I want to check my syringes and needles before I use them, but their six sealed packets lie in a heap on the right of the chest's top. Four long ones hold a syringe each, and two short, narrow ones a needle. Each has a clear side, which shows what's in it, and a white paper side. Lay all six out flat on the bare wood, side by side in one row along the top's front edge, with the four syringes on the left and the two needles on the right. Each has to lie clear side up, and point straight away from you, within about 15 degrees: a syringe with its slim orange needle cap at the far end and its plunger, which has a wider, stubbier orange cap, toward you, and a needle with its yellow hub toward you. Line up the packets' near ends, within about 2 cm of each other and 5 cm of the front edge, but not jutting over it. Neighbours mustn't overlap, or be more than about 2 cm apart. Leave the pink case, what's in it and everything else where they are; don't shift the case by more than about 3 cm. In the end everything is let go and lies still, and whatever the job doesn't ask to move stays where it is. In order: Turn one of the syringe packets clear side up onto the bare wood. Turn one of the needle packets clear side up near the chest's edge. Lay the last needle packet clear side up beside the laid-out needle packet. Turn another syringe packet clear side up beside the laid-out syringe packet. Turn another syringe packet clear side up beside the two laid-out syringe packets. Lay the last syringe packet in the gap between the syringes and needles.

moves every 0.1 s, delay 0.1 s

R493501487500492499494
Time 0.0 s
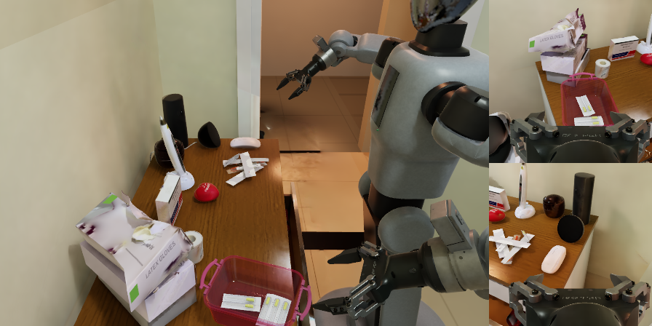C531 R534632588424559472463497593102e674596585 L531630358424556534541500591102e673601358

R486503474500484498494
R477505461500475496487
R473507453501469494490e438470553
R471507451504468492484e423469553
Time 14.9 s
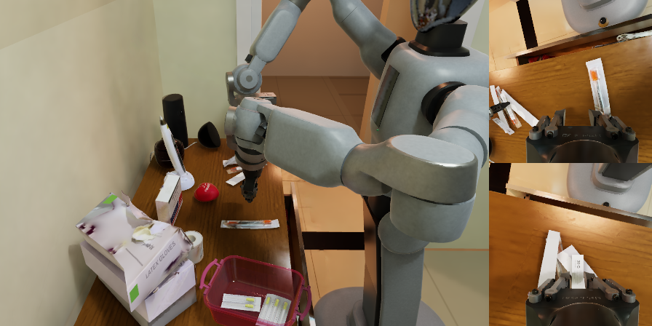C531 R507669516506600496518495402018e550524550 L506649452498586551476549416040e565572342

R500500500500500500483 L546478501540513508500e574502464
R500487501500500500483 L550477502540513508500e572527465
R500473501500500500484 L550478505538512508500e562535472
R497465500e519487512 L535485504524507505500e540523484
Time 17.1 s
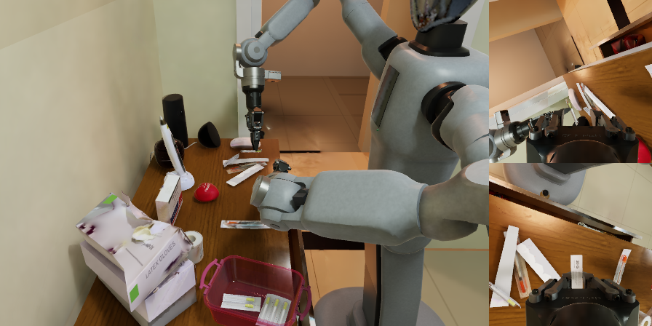C531 R511644501503581441524442422017e570534585 L518633459500533595459586470042e582572333

R509478471466499503490e515538532 L488486513513499498500e477496509
R509480473468500503490 L487486512513500498495e477497510
R509481474467500502490 L488487512513500498500
R510480473467500503490 L488489510511499498500
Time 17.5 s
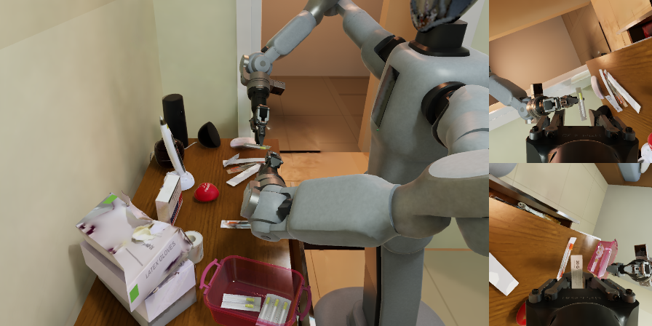C531 R514634488501544410530414459017e575550598 L513626464501513599461591488038e574572337

R508481475468500503490e487536506 L490490510510499499500
R508483478471500503490e481531499 L491492508508500499500
R507488480475500502490 L493494506506500499500
R504496489486500501490 L495497503503499499500
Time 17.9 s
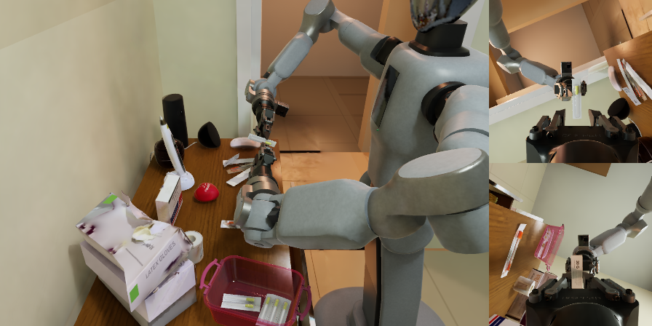C531 R517625478499501400535406499017e570563600 L510622468501501600462593499038e568573339

R502502496497500499490
hold
hold
hold
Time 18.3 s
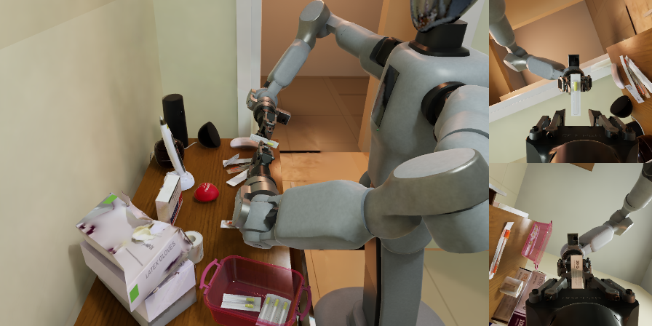C531 R517625478499499400534406500017e568566600 L510622468500500600463593500038e567573340

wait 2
L501500513
L501499526501500499500
L504498531
L503500529
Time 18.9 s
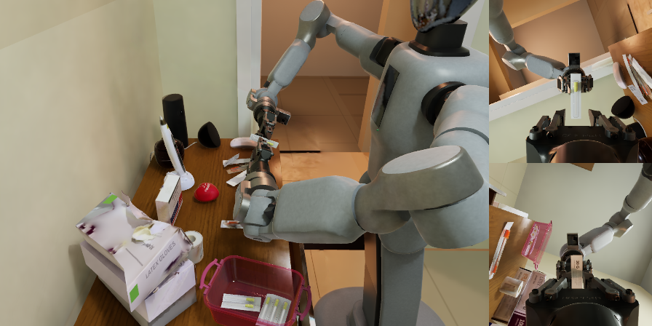C531 R517625478499499400534406500017e568566600 L510622476500500600464593500038e563574342

L502500516e493507504
L502499505e500507499
L499500498500499500462
L500500499500500500462
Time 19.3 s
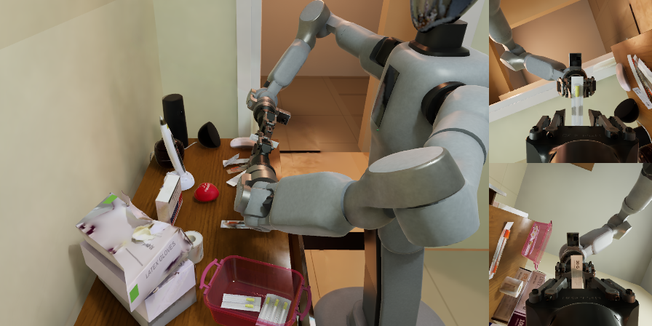C531 R517625478499499400534406500017e568566600 L510622480500500600464593500022e561575344

L500500499500500500473
L500500499501500500482
L500500499501500500483
L499500499500500500483
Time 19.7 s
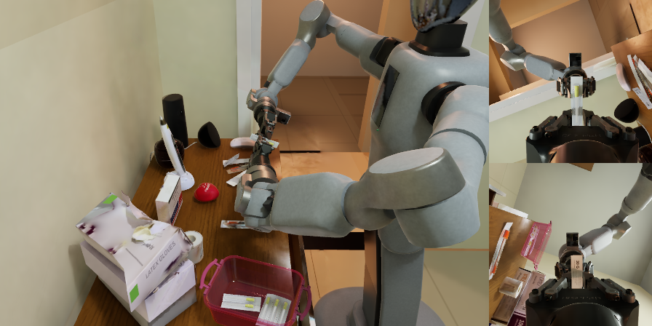C531 R518625478499499400534406500017e568566600 L510622480500499600464593501018e561575344

R499500500500500500516
R499500500500500500516
R499500500500500500514
R500500500500500500505
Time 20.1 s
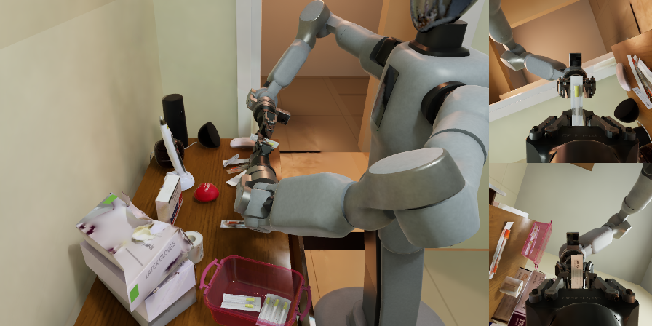C531 R517625478499499400534406500032e568566600 L510622480500499600464593501018e561575344

hold
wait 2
R500500511
R500500522
R498500529
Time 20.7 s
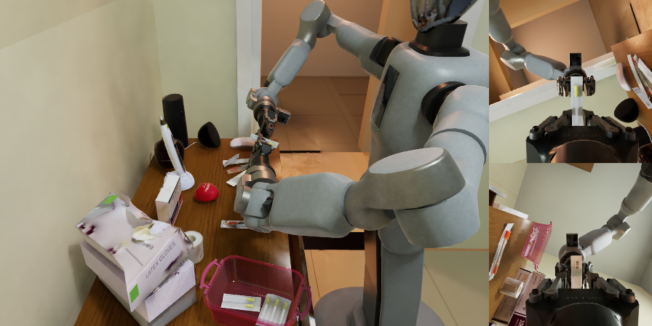C531 R518625482500499400534406500032e570566601 L510622480500499600464593501018e561575344

R499500529
R498500518
R498500507
hold
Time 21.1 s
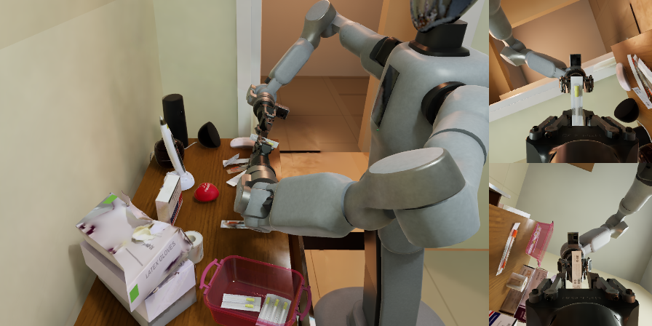C531 R517625489499500400534406500032e576566604 L510622480500499600464593501018e561575344

hold
R496503503502506494500 L501505501494500499490
R491507506503512487500 L501510502488500498490
R488509510503518480500 L502511503484500497490
R486512512503522476500 L503514504481500496490
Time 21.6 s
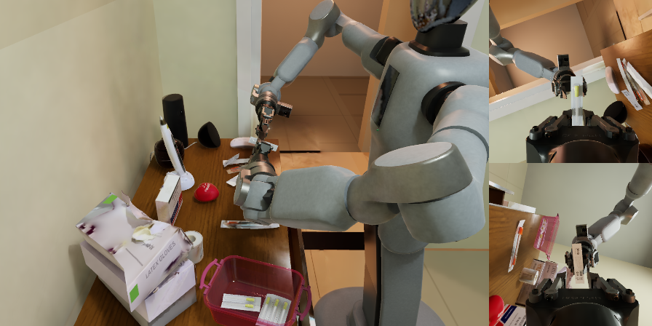C531 R512629492483506402516402492032e583566606 L510626480500515599466593486017e562571344

R487512512504523475500 L503515504480499495490
R488512512504522474500 L504516505479500495490e496484505
R488510512505521475500 L506516505479500496490e492482509
R487511513506522476500 L504514506479499497490
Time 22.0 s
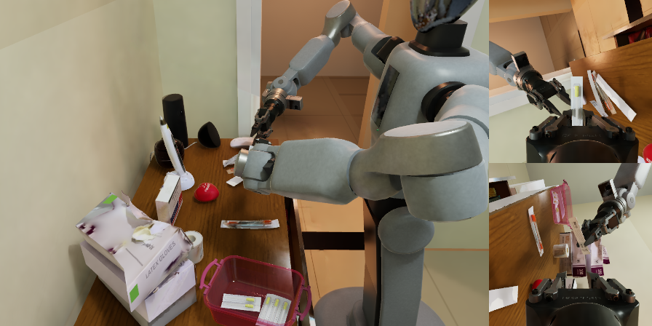C531 R505636498456525414474405486032e596568610 L509634481499544590474586457017e560563346

R488509513507522476500 L505516506479499496490
R490509513508521476500 L505517505478499496490
R490508515509521477496 L504517503478498497490
R491508517509521477500e484477493 L502516504478497498490e480473533
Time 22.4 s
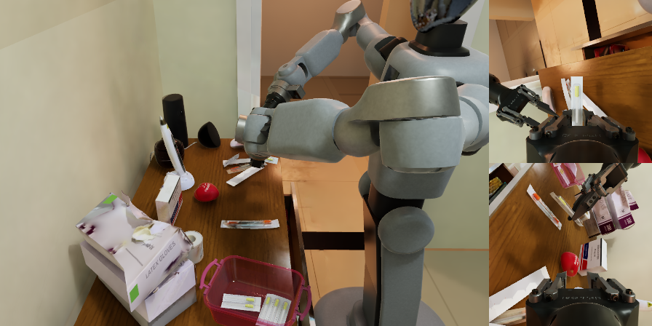C531 R499642506444553436437423491032e600564610 L510640483500570572480570431017e554552356

R491507517509521477500e475471489 L502518503478497497490e478476537
R490507517509521477500 L502516505479497498490
R490508518509522477500 L499516504479497499490
R489509519509523477500 L500516503478497498490
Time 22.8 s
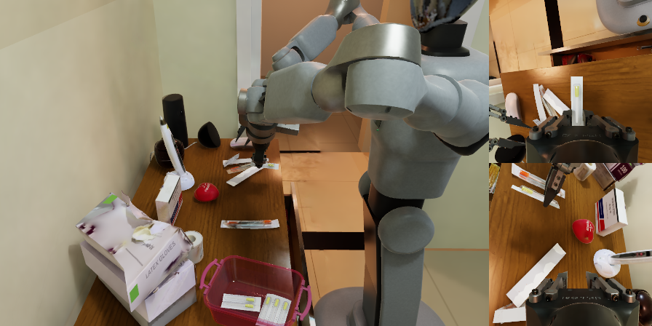C531 R495646515453581465412454512029e586551602 L512649484501591543487542410017e544540377

R488509517509523477500 L498517502478496499490
R486508517508524478500 L497517503478495500490e481494555
R485508516508526480500e455449441 L499520503479495500490e480505553
R486508515508527480500e456433416 L500523506480496499490
